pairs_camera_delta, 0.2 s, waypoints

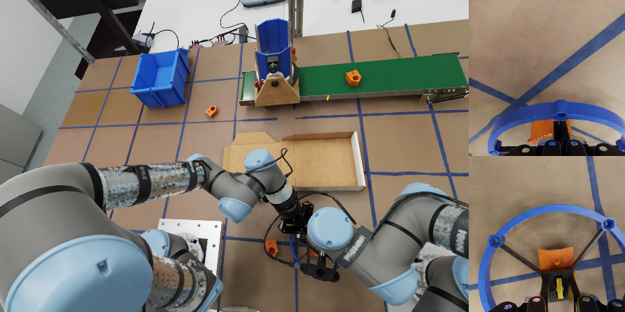R 252 266 723, 21 41 89, -95 -14 29, 22. L 224 237 757, 52 72 46, 77 -62 11, 3. Camera 859, -22 -41 -89

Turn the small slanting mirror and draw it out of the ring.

R: position x=-1 y=-3 z=-5 rotation rx=+0.1 ry=-0.1 rz=-0.2 grip=+1 | L: position x=+0 y=+0 z=+0 grip=-3
